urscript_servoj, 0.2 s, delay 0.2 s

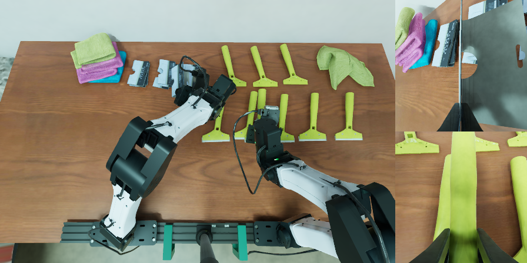R joints 20 87 26 21 24 15, 357 -193 82, 80 -14 -59, -13 -99 5, 23. L joints -38 125 90 -36 -56 -13, 454 92 116, 63 57 -52, 6 -71 -70, 1. Camera 64 34 794, 34 -1 -94, 0 -100 1
servoj([0.3547, 1.5097, 0.4536, 0.3643, 0.4116, 0.2614]) # right
rq_move(194) # right
servoj([-0.6629, 2.1841, 1.5680, -0.6275, -0.9726, -0.2250]) # left
rq_move(252) # left

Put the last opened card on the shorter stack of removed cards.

servoj([0.3675, 1.5260, 0.4967, 0.3791, 0.4503, 0.3099]) # right
rq_move(255) # right
servoj([-0.6277, 2.7051, 2.4427, -0.9713, -0.9461, -0.1318]) # left
rq_move(255) # left
